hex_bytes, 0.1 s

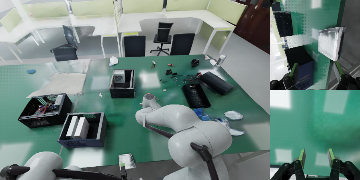R 84 960 519, 0 100 0, 97 0 23, 60. L -97 976 167, -14 53 84, 10 85 -52, 87. Camera 1095, -2 73 69, 100 2 0

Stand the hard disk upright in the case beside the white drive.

80080080080080080051D80684C83581880E80F00B
